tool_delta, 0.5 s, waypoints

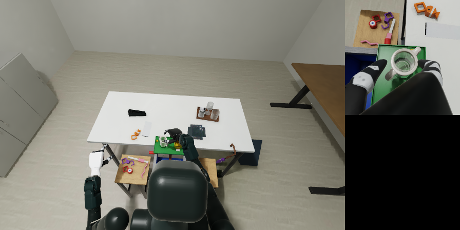R -31 976 573, -64 76 5, 1 -6 100, 48, tips 10 64 189, 26 128 188, 7 87 132, -14 98 127, -34 112 121. L -389 955 457, 46 38 80, -47 -66 58, 69, tips 8 84 192, -3 154 195, 15 94 146, 37 102 140, 57 114 132. Camera 1134, 2 78 62, 100 -2 0

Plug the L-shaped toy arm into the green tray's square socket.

R504503475499500501506t500500500i500500500 L500500500500500500504t500501500i500499500
